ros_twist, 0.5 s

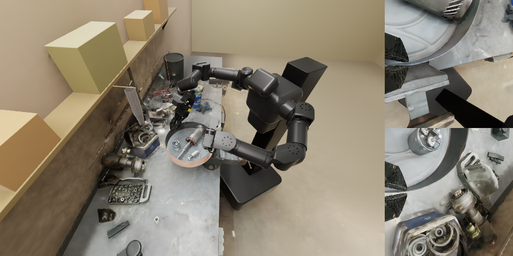R 593 -182 238, 64 18 -75, 34 -94 6, 6. L 407 55 239, -41 -34 -84, -71 70 6, 5. Camera 793 544 1060, -30 -61 -74, -90 44 0

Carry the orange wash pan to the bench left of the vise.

right_twist: {linear: {x: 0.099, y: 0.206, z: -0.030}, angular: {x: -0.01, y: 0.00, z: 0.15}}
right_gripper: {position: 0.000}
left_twist: {linear: {x: 0.066, y: 0.177, z: -0.029}, angular: {x: 0.00, y: 0.01, z: 0.15}}
left_gripper: {position: 0.000}
